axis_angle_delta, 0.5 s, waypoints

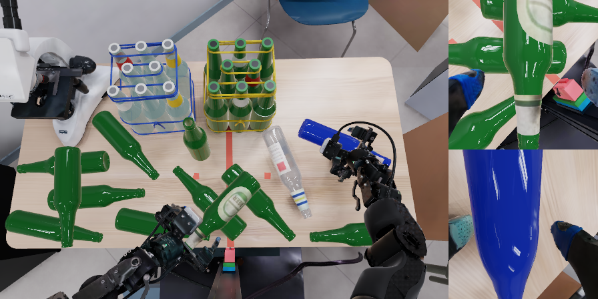R 377 -340 42, 61 0 -79, 74 -35 57, 77. L 150 63 151, 39 -57 -73, -70 -70 17, 91. Camera 155 -4 873, 25 2 -97, -1 -100 -2

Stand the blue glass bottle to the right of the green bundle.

right position: 0.2 0.0 -0.2; rotation: -0.99 0.12 -0.03 0.7; gripper: 7.3
left position: -0.1 0.0 0.1; rotation: -0.45 -0.85 0.29 0.6; gripper: 9.3
